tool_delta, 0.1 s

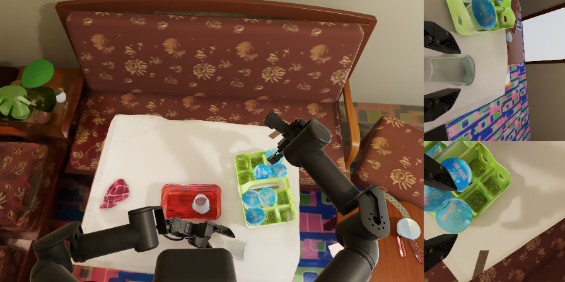R 245 1096 500, -21 97 15, 59 0 81, 75. L 64 1153 159, 81 55 -20, -24 0 -97, 63. Camera 1220, 0 90 45, 100 0 0

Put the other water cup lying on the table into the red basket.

R500500500500500500499 L493499499500500500501
